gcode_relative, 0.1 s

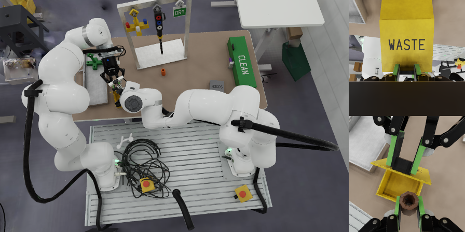R 328 241 114, 51 30 -81, 51 -86 1, 28. L 382 280 142, -78 -13 -62, 17 -99 0, 28. Camera -182 3 1127, 34 -2 -94, -9 -100 -1

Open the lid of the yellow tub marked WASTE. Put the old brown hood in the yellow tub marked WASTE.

T1 G91 G1 X4.1 Y4.7 Z-7.1 A0.0 B0.0 C0.0 S0.0
T2 G91 G1 X0.0 Y0.0 Z0.0 A0.0 B0.0 C0.0 S0.0
